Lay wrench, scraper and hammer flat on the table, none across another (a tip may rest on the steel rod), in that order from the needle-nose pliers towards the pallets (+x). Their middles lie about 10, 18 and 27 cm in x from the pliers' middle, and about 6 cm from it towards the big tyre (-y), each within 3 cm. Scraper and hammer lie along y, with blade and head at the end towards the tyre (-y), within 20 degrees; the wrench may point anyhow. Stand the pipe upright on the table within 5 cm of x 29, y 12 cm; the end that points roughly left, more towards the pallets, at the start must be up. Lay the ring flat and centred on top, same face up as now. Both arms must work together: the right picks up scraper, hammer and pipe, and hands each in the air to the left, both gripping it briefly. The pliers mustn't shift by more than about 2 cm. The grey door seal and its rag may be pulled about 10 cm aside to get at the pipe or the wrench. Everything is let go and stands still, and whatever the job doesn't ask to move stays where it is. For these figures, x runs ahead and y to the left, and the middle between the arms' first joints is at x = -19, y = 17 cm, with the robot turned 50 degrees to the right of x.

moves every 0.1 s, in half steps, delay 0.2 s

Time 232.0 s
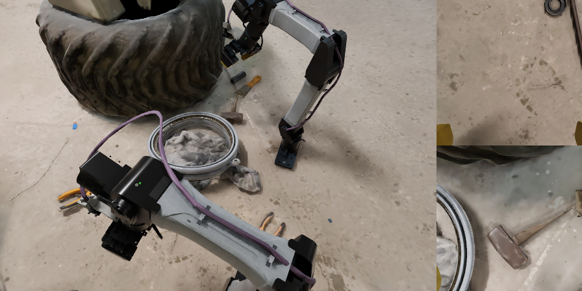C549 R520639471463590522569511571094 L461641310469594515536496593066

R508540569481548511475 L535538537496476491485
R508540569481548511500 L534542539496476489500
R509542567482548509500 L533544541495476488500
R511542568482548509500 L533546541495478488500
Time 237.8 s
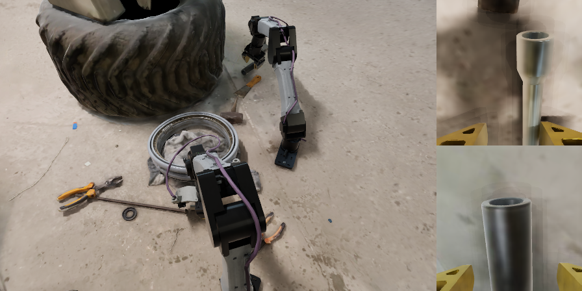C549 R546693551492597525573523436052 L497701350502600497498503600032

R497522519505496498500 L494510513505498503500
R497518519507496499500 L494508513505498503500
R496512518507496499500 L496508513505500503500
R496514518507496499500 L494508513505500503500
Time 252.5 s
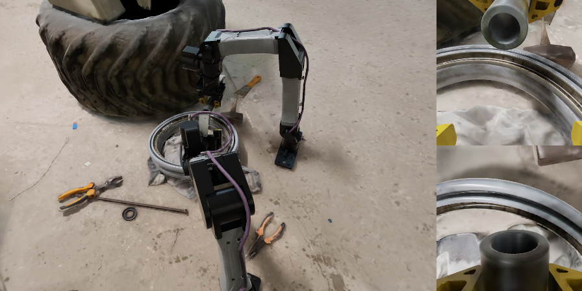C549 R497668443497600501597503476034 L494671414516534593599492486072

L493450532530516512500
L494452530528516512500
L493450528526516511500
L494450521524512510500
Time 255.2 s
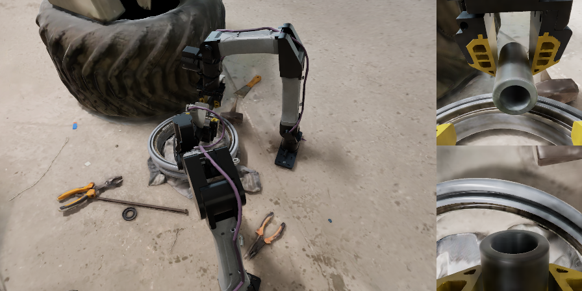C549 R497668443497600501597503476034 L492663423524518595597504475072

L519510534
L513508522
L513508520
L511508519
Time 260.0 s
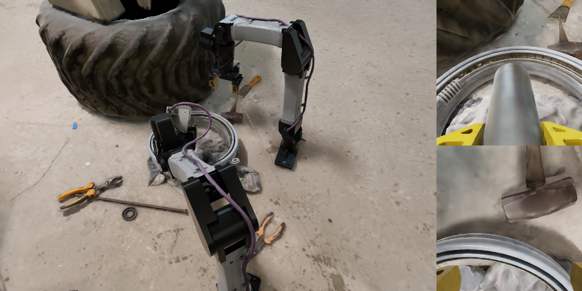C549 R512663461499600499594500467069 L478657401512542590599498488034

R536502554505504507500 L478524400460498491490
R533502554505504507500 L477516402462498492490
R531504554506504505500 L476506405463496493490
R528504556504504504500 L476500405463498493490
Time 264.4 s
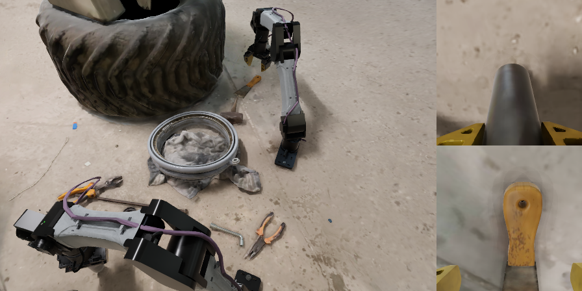C549 R549683530496600499580503439069 L424681303488599505595510528034

L555534474487500467490
L555530474488500470490
L551518478490500475490
L546506483493502479490
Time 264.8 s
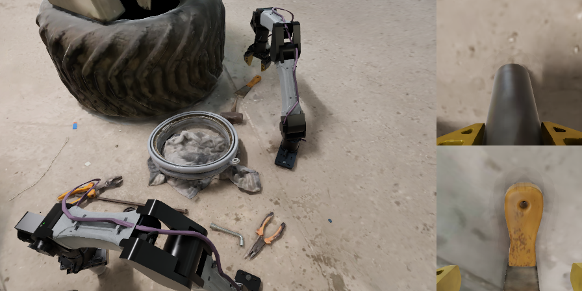C549 R549683530495600500580504439069 L425684303492600504596507528034

L538502490495502484490
L530500495497500487490
L520500496498500490490
L514500498
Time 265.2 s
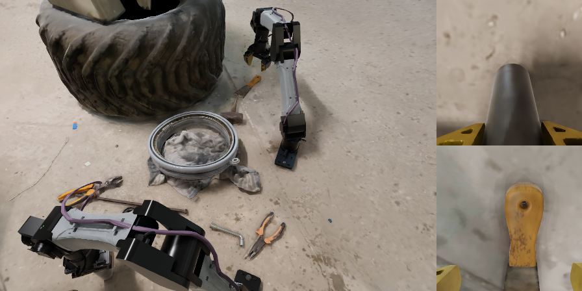C549 R549683530495600500580504440069 L429685301498600501596501528034

L507500499
hold
hold
hold
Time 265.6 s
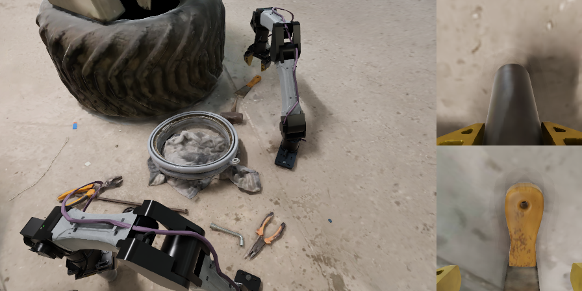C549 R549683530495600500580504440069 L431685300502600500596498528034

hold
R507518504495500502500 L497504501
R515538505489500504500 L497508501
R518552504487500505500 L497512501
R522558500483502503500 L499514502
R517548497486502502500 L496514503
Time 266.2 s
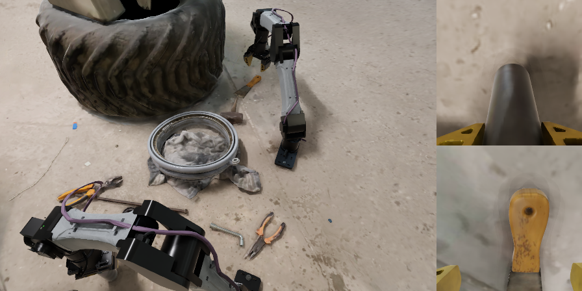C549 R550686532494600499580504440069 L431685300502600500596498528034

R508538497490500502500 L495510502
R504534493493500501500 L494508504501500503525
R504532493493500501500 L494506504501500503525
R504538493493500501500 L495488502501500503523
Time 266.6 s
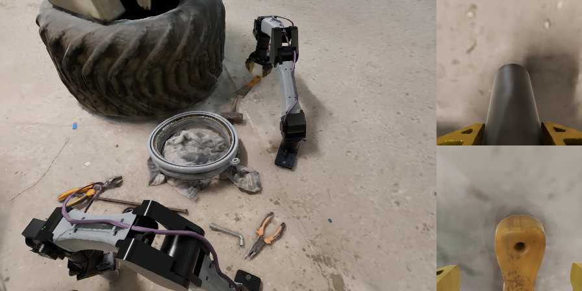C549 R552694532494600492579500439069 L432686300503600499596497528034

R504544488491500500500 L496470503
R504544488491500500500 L497448505
R505538489494502499500 L497428510501502503500
R504528491 L501428525502506501500
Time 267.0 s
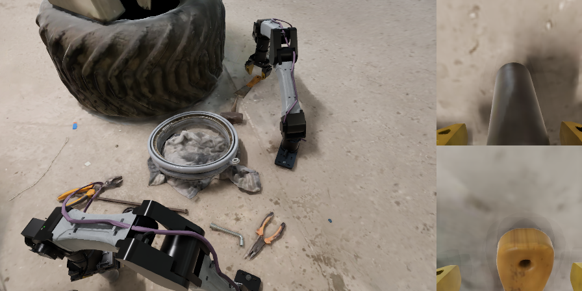C549 R552698532493599491580500440069 L431685300502600499596498528058

R505520489 L510434538501510498500
R505512489 L516456557499516497510
R505510489 L521476575500520496510
R506508487494502499460 L521500584498520495506
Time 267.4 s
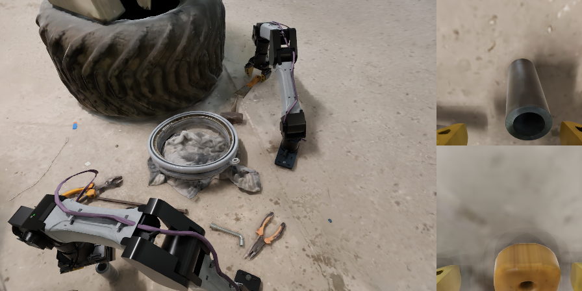C549 R552701533493599491580500440069 L429676303499600500597501525060

R506508487494502499460 L515514586499520493500
R505508489494502499460 L509524585498520495500
R504506488496502500465 L507524586498518495500
R504506488496500500465 L506522588499518497500
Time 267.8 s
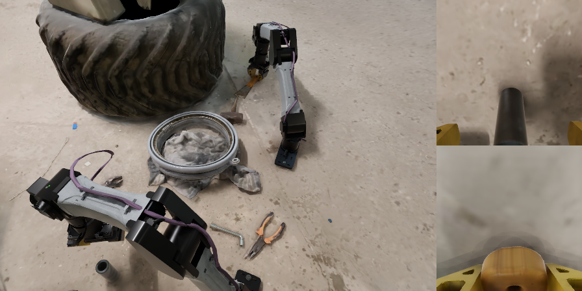C549 R552701533493599491580500439035 L431675316500600500599500512067

R504506488496500498465 L505520589501518498500
R501506489 L506520588501518498500
R501506489496500496490 L505520585501518498500
R503506490496500496490 L506516561499512497500
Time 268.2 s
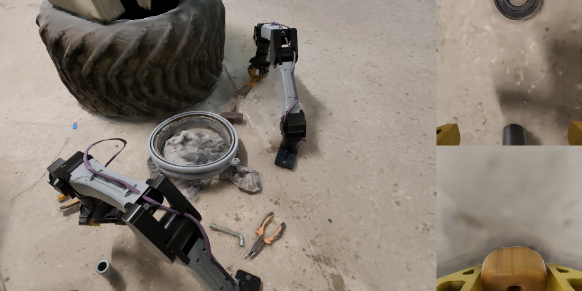C549 R552701532491599491579501439035 L431678329501600500600499500067

R503506490496500496490 L508518551499510497500
R503506490496498496490 L510520543499508497500
R503504490496498496490 L508520542499508497500
R504506491496500496490 L507518535499506497500
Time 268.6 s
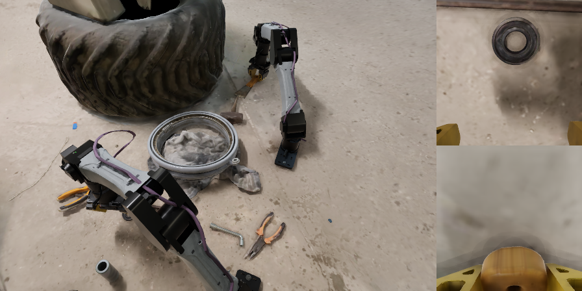C549 R552701532491599491579501439035 L432681339500600500600500492067

R504506491496500496490 L504520529
R506504492 L503522521501504498500
R506504492 L502522519
R504504491 L501524521
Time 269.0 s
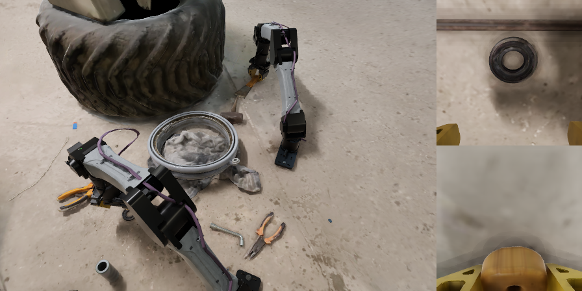C549 R552701532491599491579501438035 L432684343501600499599499489067

R504504491 L503528521
R504504491 L505532521
R504504491 L508536520499504497500
R504504491 L508530515
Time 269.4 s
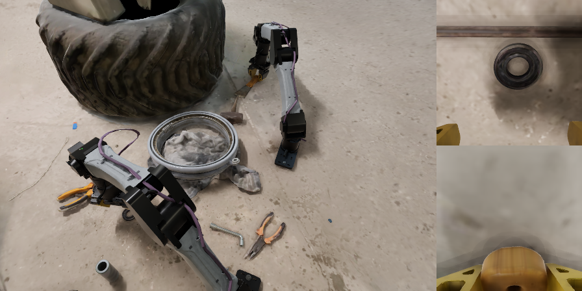C549 R552701532491599491578501438035 L431685344500600500599500488067

R504504491 L509524513
R504504491 L508518511
R504504491 L507518508
R504504491 L510518507
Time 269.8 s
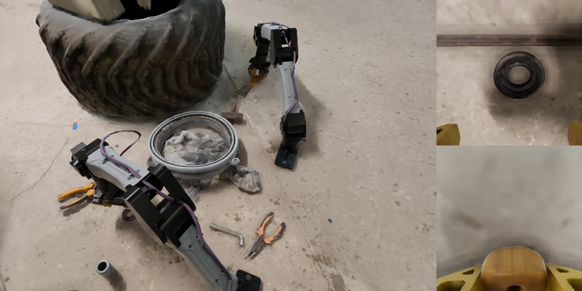C549 R552701532492599491578501438035 L432687345500600500599500487067

R504504491 L510518507
R504504491 L508516506
R504504491 L504510506
R504504491 L501504503
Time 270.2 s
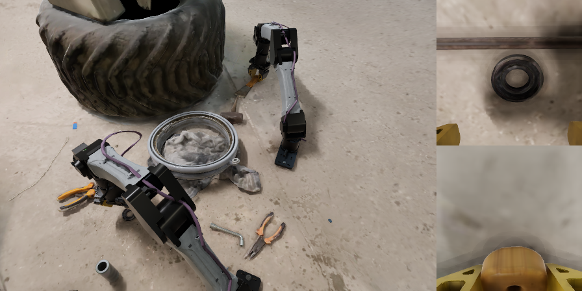C549 R552701532492599491578501438035 L432688346500600500599499487067

R504504491
R504504491
R504504491
R504476493501498498490 L501514503
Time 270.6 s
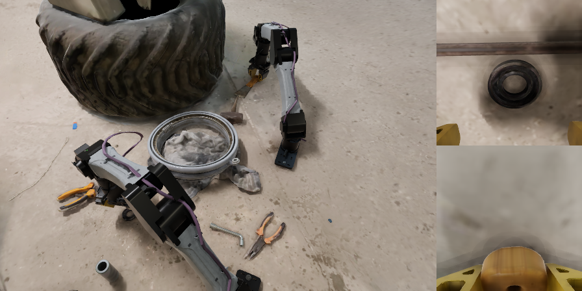C549 R552701532492599491578501438035 L433689346501600499599499486067

R504450493505498498490 L503530504
R504424493509498500490 L504542504
R501398494514498503490 L502544505
R491374500523498507490 L498540508
R480358504531498513490 L496536507
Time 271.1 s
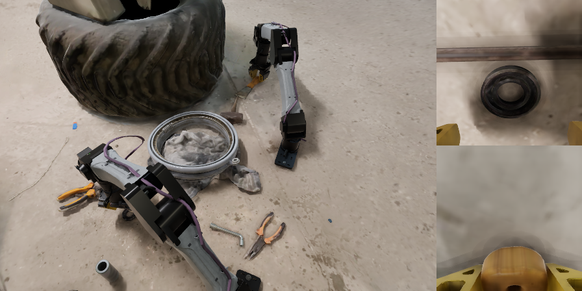C549 R553701529494599487578497438035 L434693346502600499599498486067

R470358497534498517490 L497532505
R460370487532498520490 L497528505
R446386478530498524490 L497522505
R436396477531498527490 L498520504
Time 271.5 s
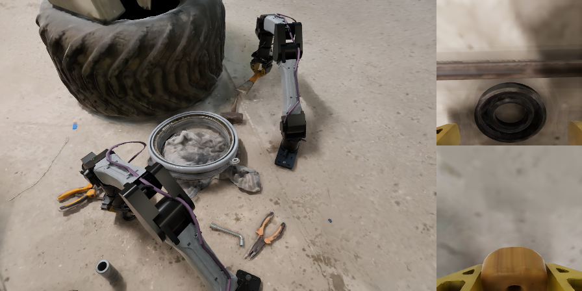C549 R554688526494599492578500438035 L434699346502600499599498486067

R427404475534500530490 L499516502
R426408474538500532490 L502516501
R424416473540502536490 L500516500
R421420474541502538490 L502516501
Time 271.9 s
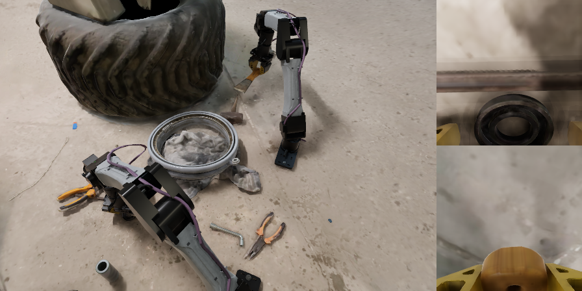C549 R549680516489599495579506439035 L433701347501600500599499485067

R419426475541502538490 L502512501
R417428479543500539490 L502510501
R415430478542500541490 L502510501498498499460
R415430478542500541490 L502510501498498499460
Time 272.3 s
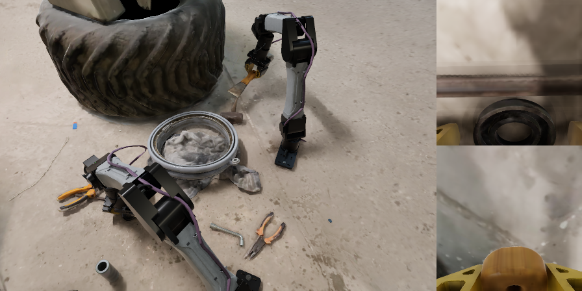C549 R542676504480598502577517439035 L433702347501600500599499486067

R415428478541500543490 L504482496497498496460
R413426477543500544490 L504456493497498496460
R412426474540500545490 L504436479497498496460
R413424473540500545490 L500420469498498499460
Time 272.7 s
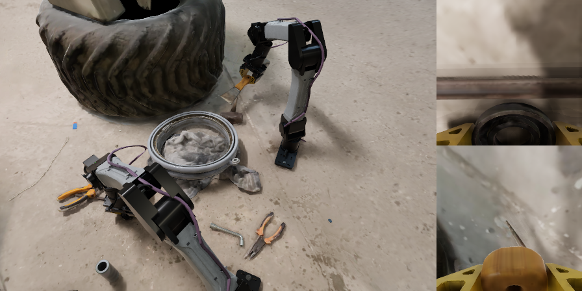C549 R535675493471595510575529440035 L433702347501600500599499486047

R412422474540502545490 L500418446
R413422473539502546490 L497408429
R413422473539502546490 L492402418504500506490
R416420472539502546490 L495408411
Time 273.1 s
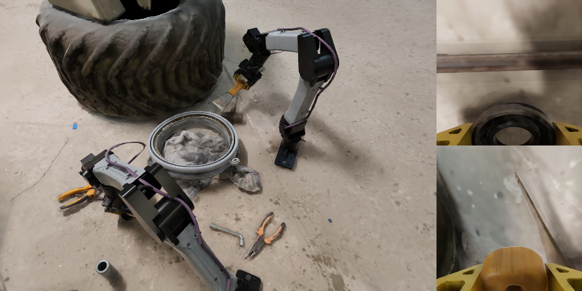C549 R527674482462591519571541443035 L434697344504600498599496486047

R416418472539502546490 L502420411
R416416472539504546490 L503428412
R416414472537504547490 L506430411
R416412472536506549490 L506428411
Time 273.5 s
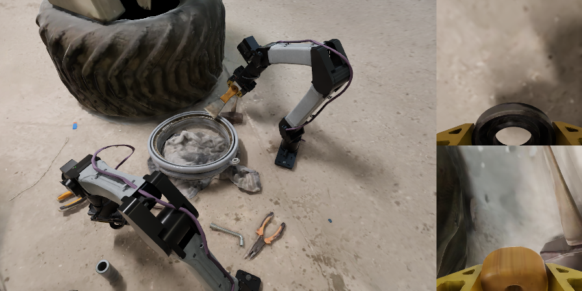C549 R519673471453584526567553448035 L432686332501600500599499488047

R419412471536506549490 L506428411
R418410468535506551490 L507430410
R419406466534506553490 L510440409
R417402465533508554490 L511448405498506499490
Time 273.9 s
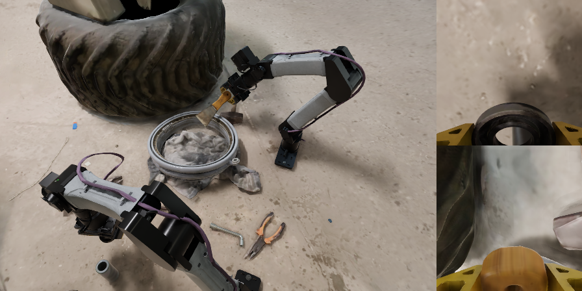C549 R511673460445577532563563455035 L430679319501600500599499489047

R418400464532508556490 L513462415498506499490
R418398462530510557490 L513474424500506500490
R419396460528510561490 L513488446500508500490
R420394458525510562490 L512498463499506502490
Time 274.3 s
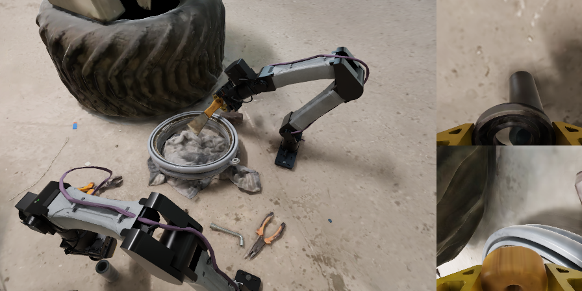C549 R503672450439569539558573464035 L429675306502600500599498489047

R424398460522510560490 L505500480502506505490
R430404465517510555490 L502496487501504507490
R437406473514510554490 L496490491502502510490
R451408487509510549490 L493480492502502510490
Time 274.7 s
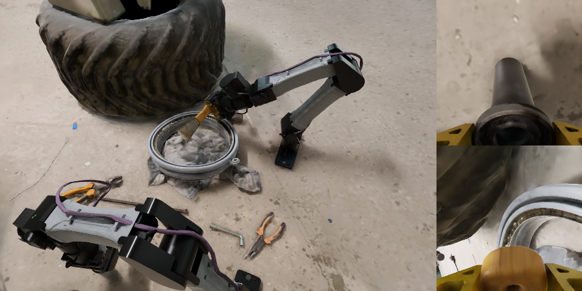C549 R495670441431557545550582473035 L432679301506600499599494487047

R457410488506508546490 L496480491502502510490
R460414487505504545490 L496482491503502508490
R459420480504502542490 L498484490501500507490
R461422480503500539490 L498484490501500507490
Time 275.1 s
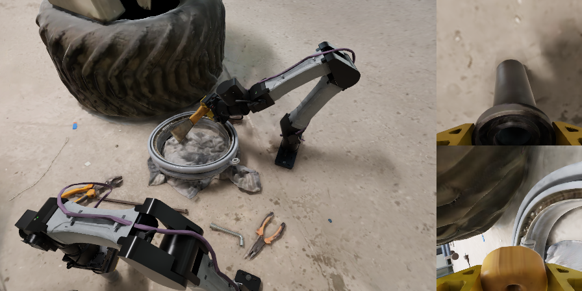C549 R491667438429548551543587477035 L431680301505600499599495486047

R462422481501500538490 L498486490501500507490
R462422481501500538490 L498488490501500507490
R463422480501500538490 L498488490
R463424480499500538490 L498490490
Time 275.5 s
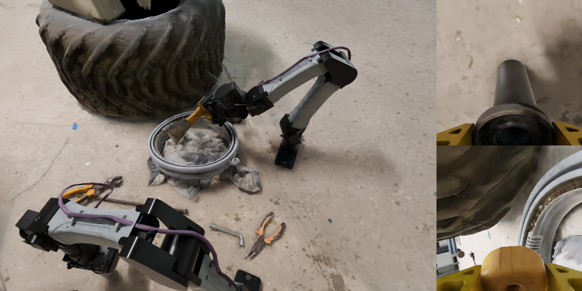C549 R489667435427544552540589480035 L431680301504600499599496486047

R467424486497500537490 L498490490
R471424490497500537490 L498490490
R473424491497500534490 L498490490
R475426492497498534490 L498490490
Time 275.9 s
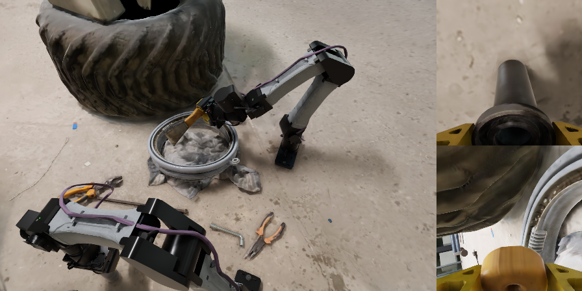C549 R487666434426542553538591482035 L431680301503600500599497486047

R476430490496498531490 L498490490
R476430490496498531490 L499490493
R478434491497498530490 L499490493
R480438495496498527490 L502490496
